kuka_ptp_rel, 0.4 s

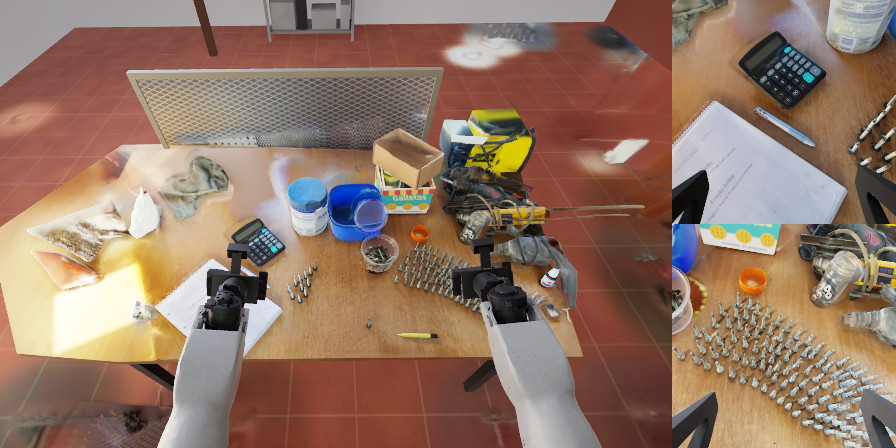R joints 6 -9 1 98 1 -41 0, 596 -286 230, 78 -9 -62, 2 -99 17, 89. L joints -6 9 0 -98 0 40 -1, 591 297 230, 78 11 -61, 0 -98 -17, 89. Torso joints -65. Base. Camera 157 58 952, 64 0 -77, -1 -100 -1

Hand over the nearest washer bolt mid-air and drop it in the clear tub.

SET_base({forward 19.6, left 0.0, turn_left 0.00})
